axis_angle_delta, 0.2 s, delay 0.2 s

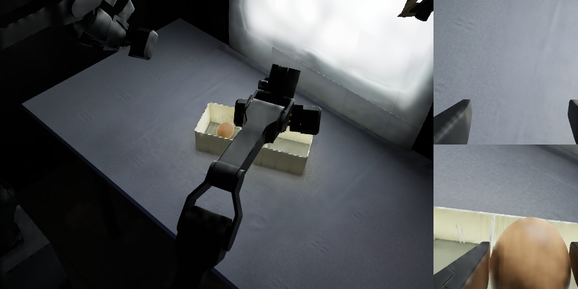R 614 8 131, 67 37 -64, 53 -84 7, 39. L 443 329 242, 60 17 -78, 35 -93 6, 52. Camera -28 -432 830, 49 49 -72, 71 -70 0

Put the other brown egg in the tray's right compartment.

right position: 2.2 -1.8 0.5; rotation: 0.79 -0.21 -0.58 7.3; gripper: 3.4
left position: 0.0 0.0 0.0; gripper: 5.3
